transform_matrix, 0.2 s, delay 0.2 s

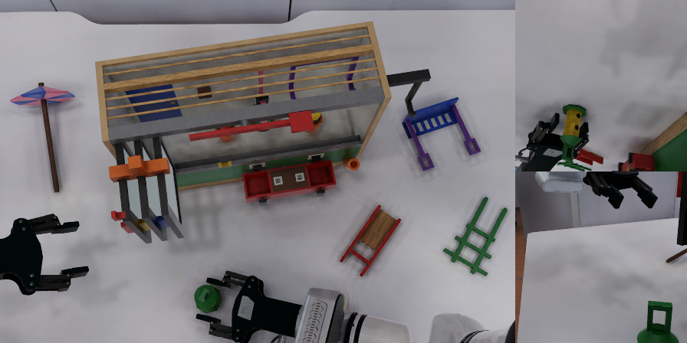R 225 70 29, 25 91 -34, 96 -27 -1, 44. L 281 240 142, 21 -84 -50, 95 30 -10, 54. Camera 156 4 868, 30 0 -96, -1 -100 0
right matrix: 0.098 0.964 0.249 0.225 0.328 -0.268 0.906 0.070 0.940 -0.007 -0.342 0.029; gripper: 0.044
left matrix: -0.232 0.950 0.209 0.281 0.457 0.296 -0.838 0.240 -0.858 -0.099 -0.503 0.142; gripper: 0.054

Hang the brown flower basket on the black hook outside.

right matrix: 0.099 0.963 0.251 0.223 0.327 -0.270 0.906 0.058 0.940 -0.007 -0.342 0.033; gripper: 0.045
left matrix: -0.232 0.950 0.209 0.281 0.457 0.297 -0.839 0.239 -0.859 -0.099 -0.503 0.142
